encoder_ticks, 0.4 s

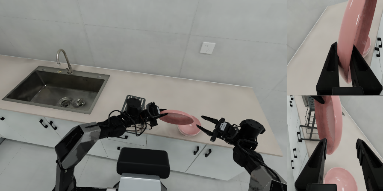R joints -11 80 -43 -20 71 -42, 291 -246 308, 53 84 -7, 78 -45 43, 39. L joints -49 113 -82 -22 -18 31, 337 -88 300, 41 -90 -16, -85 -30 -44, 13. Camera -94 -4 876, 68 3 -74, 7 -100 2
1919,2963,1559,1818,2855,1565,39,1493,3335,1116,1799,1838,2397,13

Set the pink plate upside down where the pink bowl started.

1917,2964,1559,1817,2857,1565,40,1496,3335,1125,1780,1831,2416,0
